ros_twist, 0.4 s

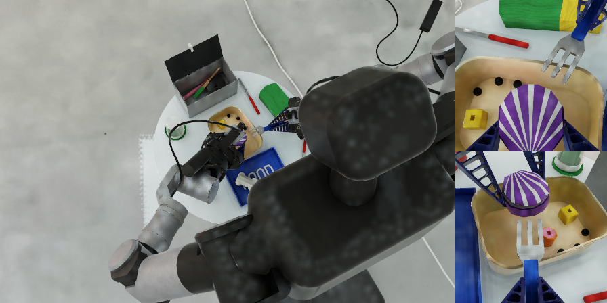R 303 -77 91, 26 80 -54, 97 -21 16, 12. L 320 32 83, 36 -68 -64, -92 -36 -13, 50. Camera -32 246 1377, 25 -13 -96, -47 -89 0

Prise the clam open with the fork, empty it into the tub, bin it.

right_twist: {linear: {x: 0.005, y: -0.001, z: 0.002}, angular: {x: 0.00, y: -0.01, z: 0.00}}
right_gripper: {position: 0.000}
left_twist: {linear: {x: 0.001, y: 0.000, z: -0.003}, angular: {x: 0.01, y: -0.02, z: -0.01}}
left_gripper: {position: 0.008}
